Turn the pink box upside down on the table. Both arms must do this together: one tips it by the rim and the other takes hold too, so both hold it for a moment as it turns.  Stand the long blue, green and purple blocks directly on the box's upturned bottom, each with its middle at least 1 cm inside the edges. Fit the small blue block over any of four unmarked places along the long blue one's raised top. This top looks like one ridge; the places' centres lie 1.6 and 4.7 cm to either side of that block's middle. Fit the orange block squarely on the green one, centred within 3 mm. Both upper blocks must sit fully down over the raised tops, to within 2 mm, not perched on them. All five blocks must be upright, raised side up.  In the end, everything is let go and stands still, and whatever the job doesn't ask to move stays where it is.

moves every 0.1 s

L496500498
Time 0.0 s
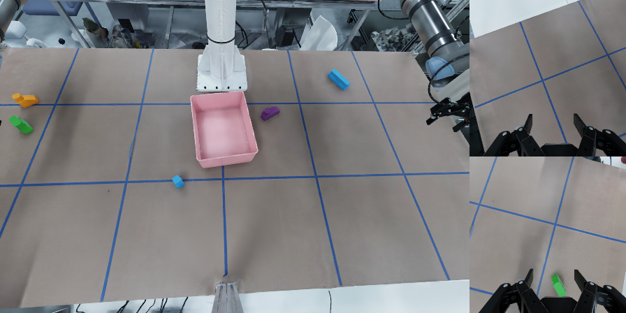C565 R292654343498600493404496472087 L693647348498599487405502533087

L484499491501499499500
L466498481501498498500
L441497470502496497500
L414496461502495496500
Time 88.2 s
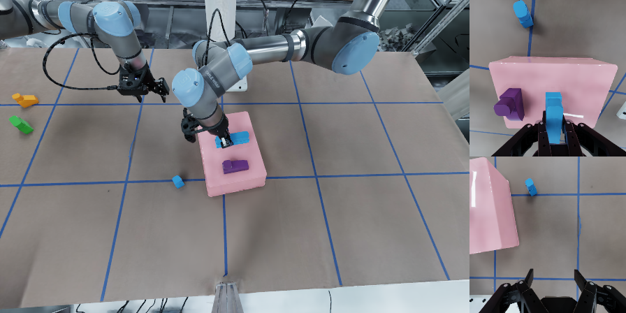C565 R425659379500600500400500497087 L501663340533594508477500597031

L492499500
L496501501
L497501502
L498502502
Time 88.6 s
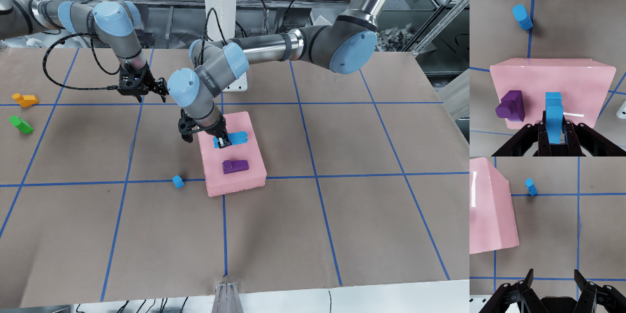C565 R425659379500600500400500497087 L499662340534594508478500597031

L498501502
L499501502
hold
hold
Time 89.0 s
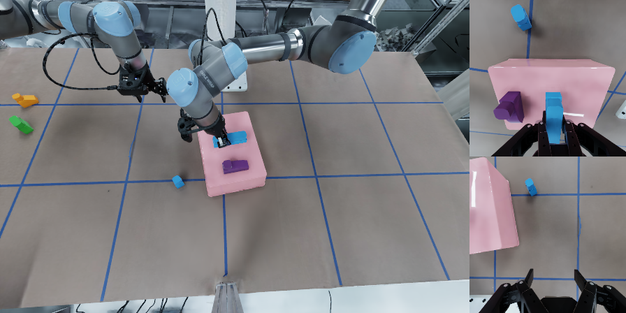C565 R425659379500600500400500497087 L499663341534594508478500597031

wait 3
L501504499500500501490
L502508499
L503513499
L503516499
L503519500
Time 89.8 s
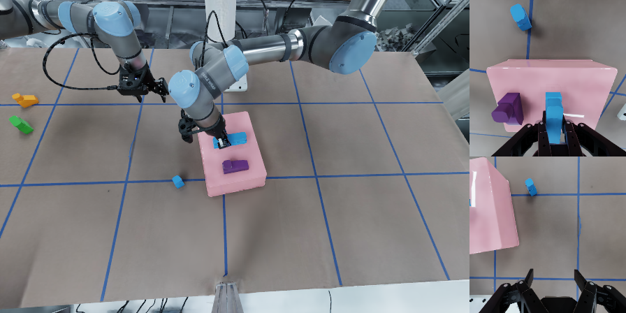C565 R425659379500600500400500497087 L499665340533594508478500597031

L502520500
L502518500
L502515500
L502512500
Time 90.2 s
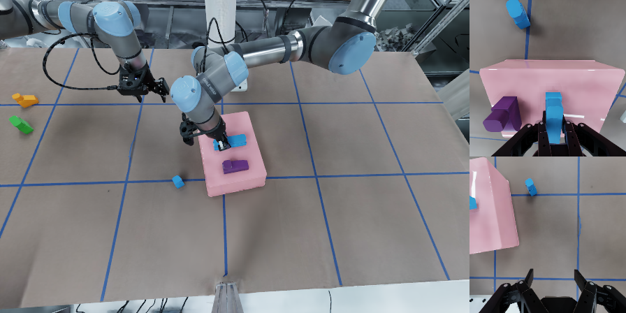C565 R425659379500600500400500497087 L499668341533594508478499597031

L502511500
L502508500
L502506500
L502504500500501500523
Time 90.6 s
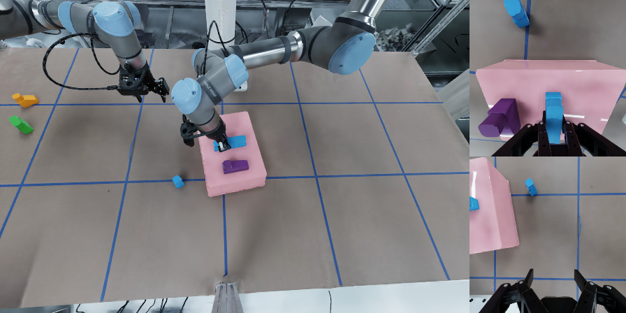C565 R425659379500600500400500497087 L499670341533594508478499597031

L502503500500501500523
L502503500500500500523
L502502500500500500523
L500501500500500500515
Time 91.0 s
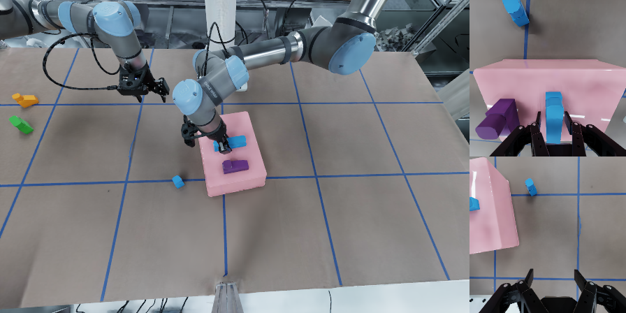C565 R425659379500600500400500497087 L500671341533594508478499598054

hold
hold
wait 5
L499493500
L500487500
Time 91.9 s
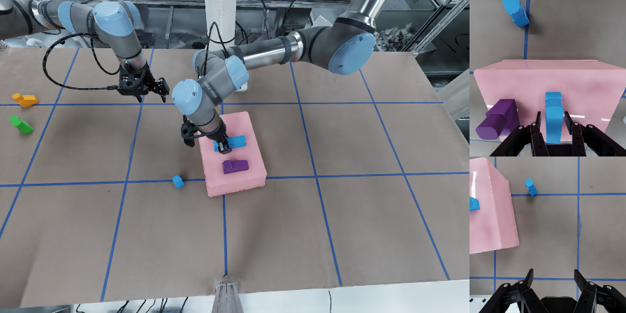C565 R425659379500600500400500497087 L500671341533594508478499598054

L500482500
L500479499
L501477498
L502475498
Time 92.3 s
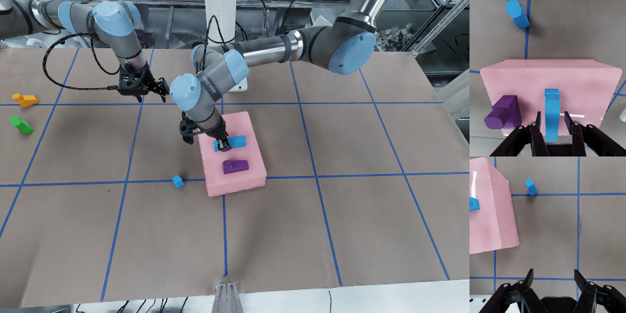C565 R425659379500600500400500497087 L499666341533594508478499598054

L502475498
L501475498
L501481498
L501487498
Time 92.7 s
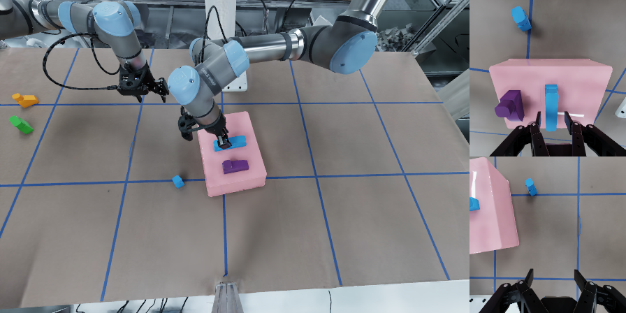C565 R425659379500600500400500497087 L499661341533594508478499598054

L501492498
L501495499
L501497499
hold
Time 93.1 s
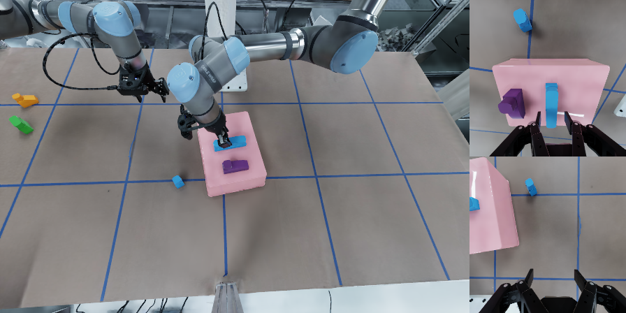C565 R425659379500600500400500497087 L499659341533594508478499598054

hold
hold
L501502500
L501502500
L501502500
L501502500
L501502500
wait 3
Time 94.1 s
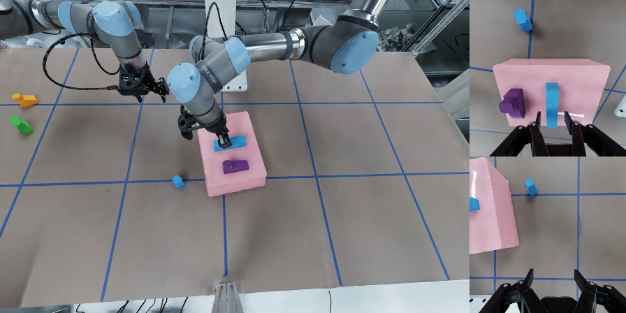C565 R425659379500600500400500497087 L500659340533594508478499598054

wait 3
L503499498500498501500
L513499493498493501500
L529497485496485502500
L547493475493476504500
L567489467490467505500
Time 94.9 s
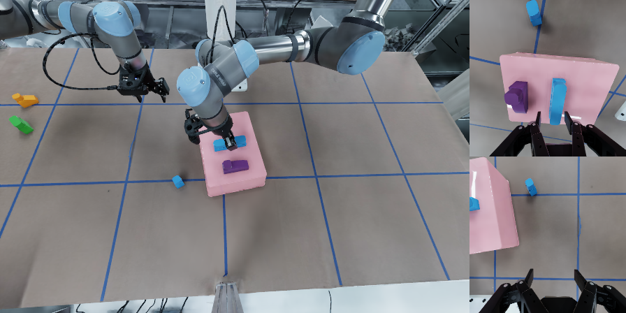C565 R425659379500600500400500497087 L506659337531595509468502595054

L584483462487459506500
L599477460486452508500
L609471462485447509500
L616464467485443510500
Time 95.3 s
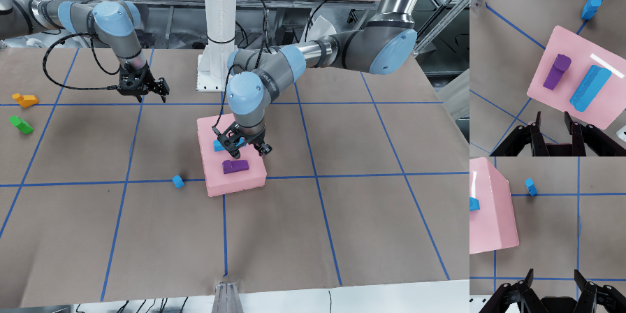C565 R425659379500600500400500497087 L528655328522597508435508575054

L617458474486442510500
L615454483487442511500
L608452491489445511500
L598453498490449511500
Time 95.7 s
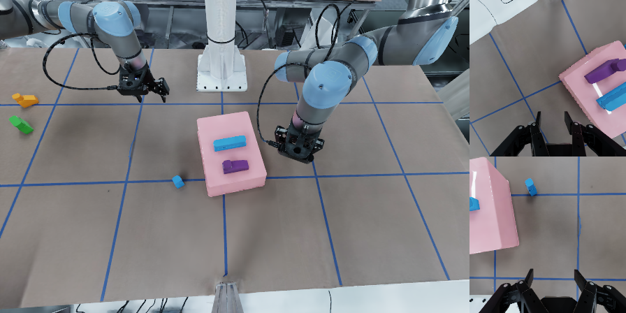C565 R425659379500600500400500497087 L556645322510599505407508535054

L585456503492456510500
L568462506494464508500
L549470506496474506500
L531480505497483504500
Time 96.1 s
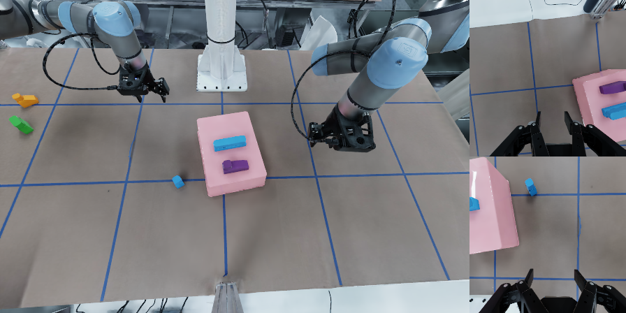C565 R425659379500600500400500497087 L573636323502600501400502504054

L518487503498490503500
L509493502499495502500
L504496501
L501497500
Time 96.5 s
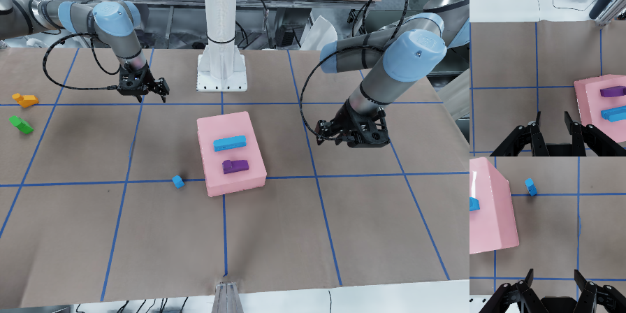C565 R425659379500600500400500497087 L577634324500600501400500497054

L500498500
hold
hold
hold
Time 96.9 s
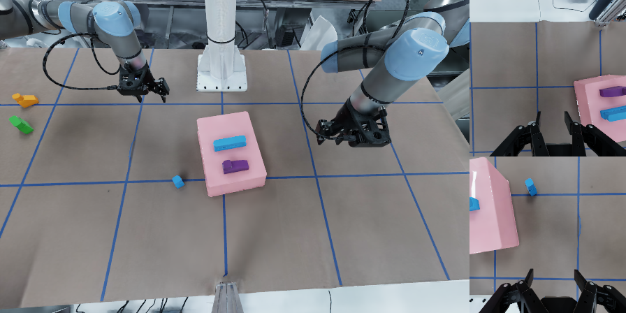C565 R425659379500600500400500497087 L577634324500600500400500497054

hold
R502502497500502500500
R506509488500506500500
R514519473500513500500
R522529455500520500500
R530538437500528500500
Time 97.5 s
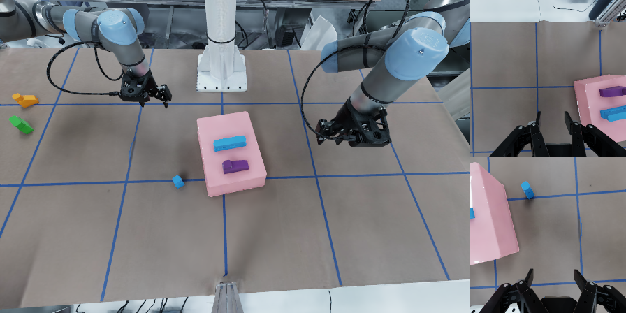C565 R428663373500600500400500506087 L577634324500600500400500497054

R537544420500535500500
R541545406500541500500
R544543395500545500500
R543538388500547500500
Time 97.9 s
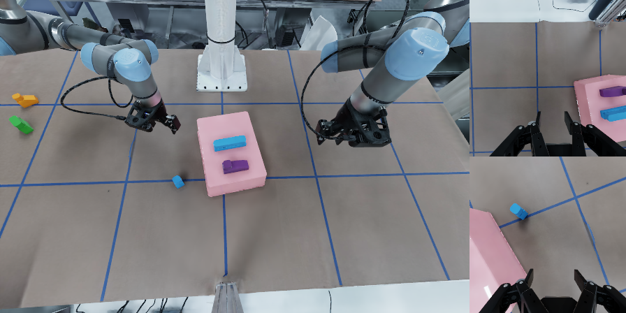C565 R437674352500600500407500537087 L577634324500600500400500497054

R541531385500547500500
R538523387500546500500
R533515394500543500500
R527508406500539500500
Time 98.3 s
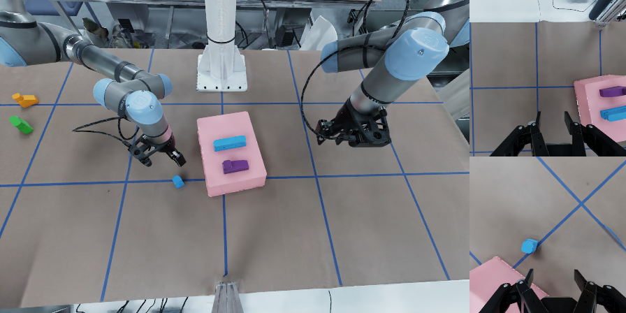C565 R446680326500600500428499569087 L577634324500600500400500497054

R521502422500532500500
R515499442500524500500
R509498462500515500500
R506498478499509499500
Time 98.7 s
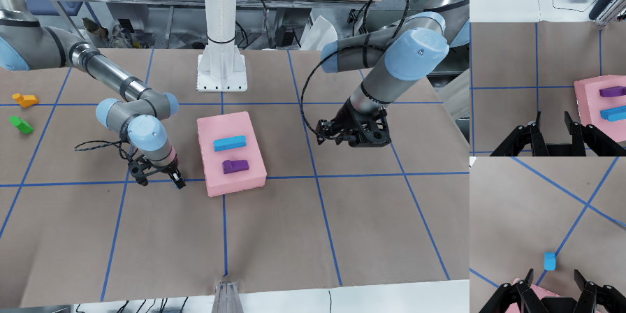C565 R450681310500600501445499583087 L577634324500600500400500497054

R503498488499505499500
R502499494
R501499496
R501499497
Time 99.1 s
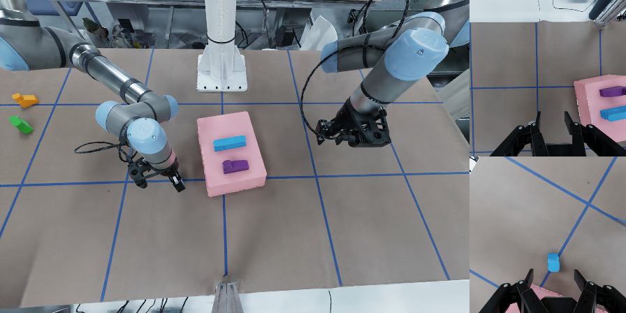C565 R451681309500600500447500585087 L577634324500600500400500497054

R500499498
hold
hold
hold
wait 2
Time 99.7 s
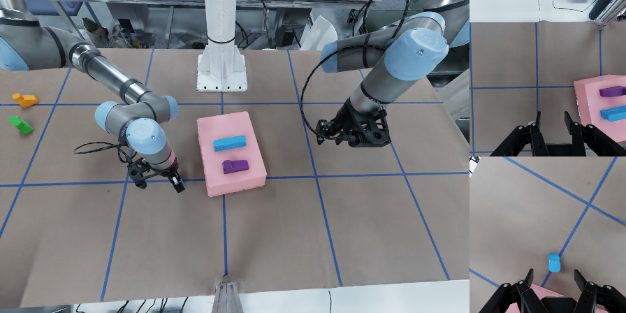C565 R451681308500600500448501585087 L577634324500600500400500497054

R498504501501499501467
R496508501501498501467
R496509501500498501467
R496512501
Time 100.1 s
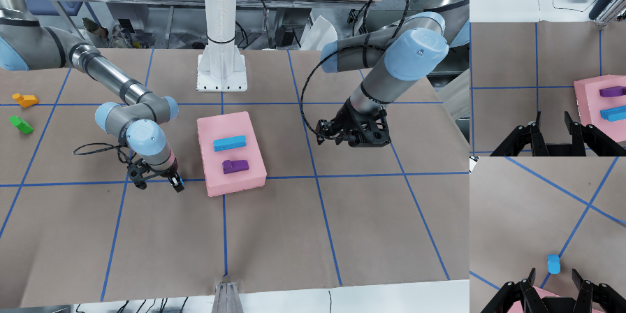C565 R450681308500600500447500585072 L577634324500600500400500497054

R497513501500499500474
R497515502500499500489
R497516503
R498515503
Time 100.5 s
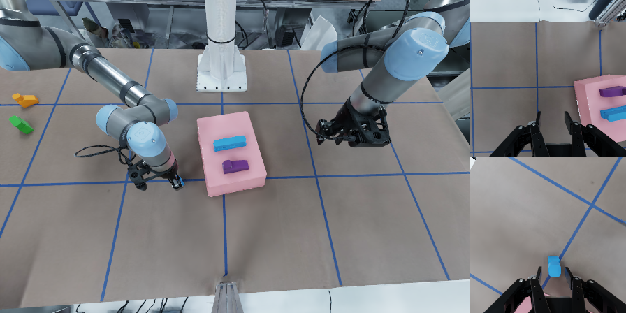C565 R449684308500600499446501584054 L577634324500600500400500497054

R499515503
R499514503
R499513503
R499512503
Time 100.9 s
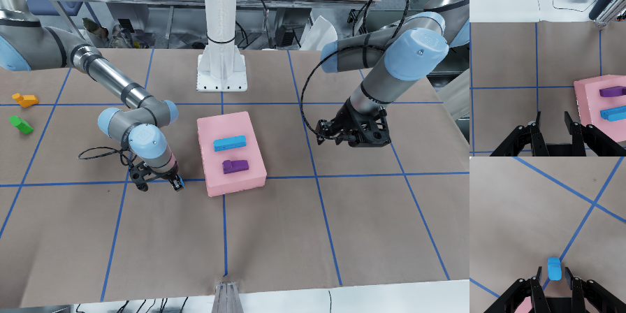C565 R449687308500600499446501584054 L577634324500600500400500497054

R499511503
R499511503
R499510503
R499510502
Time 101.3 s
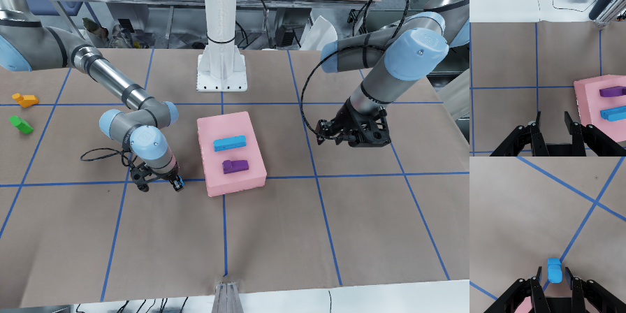C565 R449688308500600499446501584054 L577634324500600500400500497054

R499509502
R499508502
R500507503
R500507503
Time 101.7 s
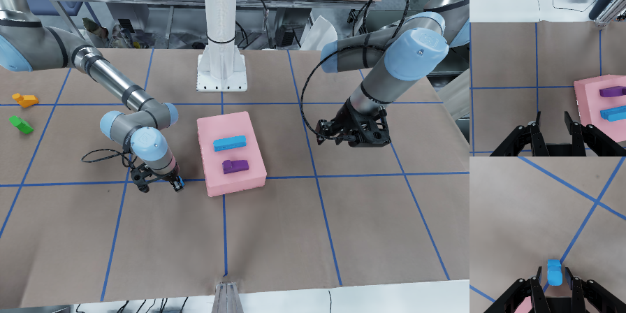C565 R449690308500600500446500584054 L577634324500600500400500497054

R500507503
R500507503
R500507502
R500507502
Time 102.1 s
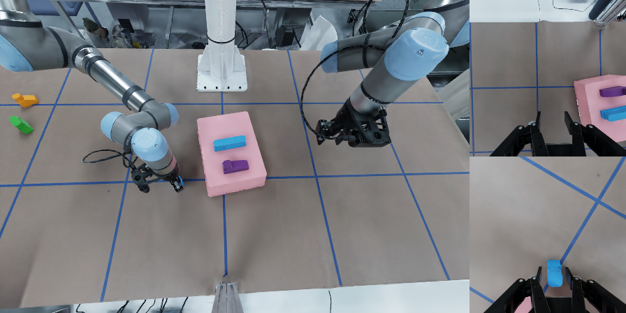C565 R449691308500600500446500584054 L577634324500600500400500497054

R500507502
R501507502
R501507503
R501506503
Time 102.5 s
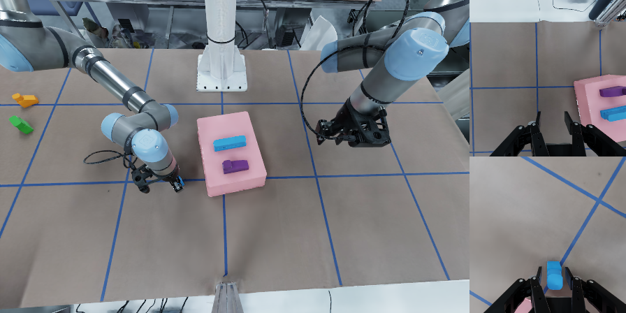C565 R449692308500600500446500584054 L577634324500600500400500497054

R502504503
R502503502
R501503502
R501502502
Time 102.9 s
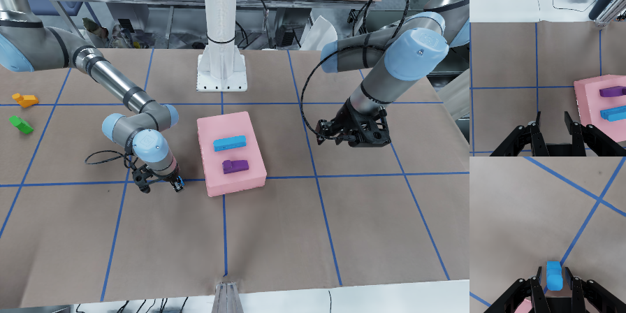C565 R449693308500600500446500584054 L577634324500600500400500497054

R501501501
hold
hold
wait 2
R500500500500500500460
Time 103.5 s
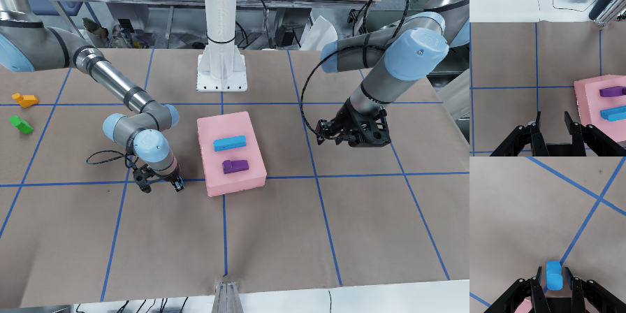C565 R449693308500600500446500584054 L577634324500600500400500497054

R500500500500500500460
R500500500500500500460
hold
R500500500500500500460
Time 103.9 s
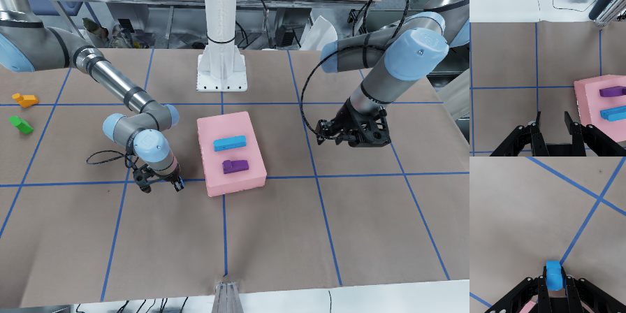C565 R449693308500600500446500584032 L577634324500600500400500497054

R500500500500500500468
R500500500500500500469
R500500500500500500469
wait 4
R500494500
R500488500
